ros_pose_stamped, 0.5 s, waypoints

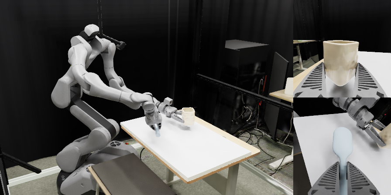R 530 -136 76, -1 61 -79, 91 34 25, 22. L 686 75 77, 92 -37 -11, -38 -92 -4, 97. Camera 999 -1681 880, -31 89 -34, 94 33 0
right_pose: {position: {x: 0.5302, y: -0.1357, z: 0.0758}, orientation: {x: -0.509, y: -0.798, z: -0.268, w: 0.178}}
right_gripper: {position: 0.0217}
left_pose: {position: {x: 0.6864, y: 0.0747, z: 0.0768}, orientation: {x: 0.728, y: -0.156, z: 0.658, w: 0.116}}
left_gripper: {position: 0.0965}

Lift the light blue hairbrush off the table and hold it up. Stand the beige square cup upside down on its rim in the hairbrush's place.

right_pose: {position: {x: 0.5221, y: -0.1279, z: 0.1340}, orientation: {x: -0.574, y: -0.701, z: -0.318, w: 0.280}}
right_gripper: {position: 0.0000}
left_pose: {position: {x: 0.6585, y: 0.0458, z: 0.1328}, orientation: {x: 0.701, y: -0.245, z: 0.667, w: 0.059}}
left_gripper: {position: 0.0553}
